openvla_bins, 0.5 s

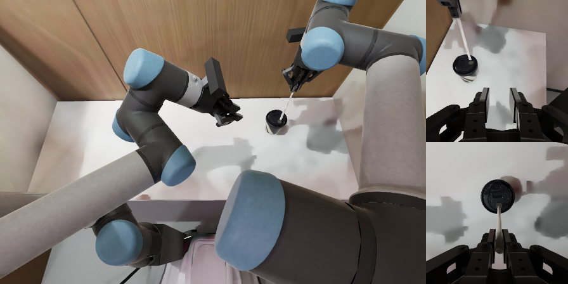R 271 -183 701, 2 45 89, 98 -16 6, 9. L 63 -85 603, 72 20 67, 17 88 -45, 24. Camera 869, -2 -45 -89

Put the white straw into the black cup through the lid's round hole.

129 137 147 128 128 128 27 128 128 128 128 128 128 71
